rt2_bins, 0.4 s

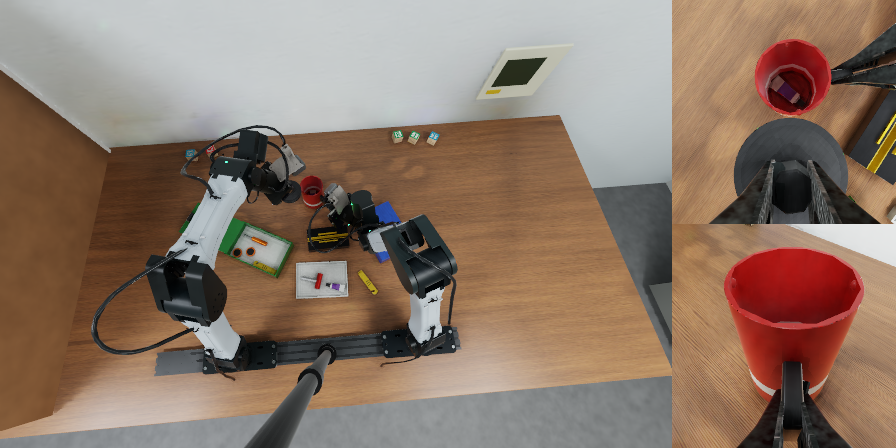R 439 -19 64, 64 65 -41, 71 -70 0, 10. L 439 84 178, 27 -38 -88, -82 -57 -1, 21. Camera 55 -27 896, 34 -2 -94, -8 -100 -1

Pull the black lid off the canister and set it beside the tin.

0 127 128 127 127 130 128 166 130 134 120 130 131 145 230
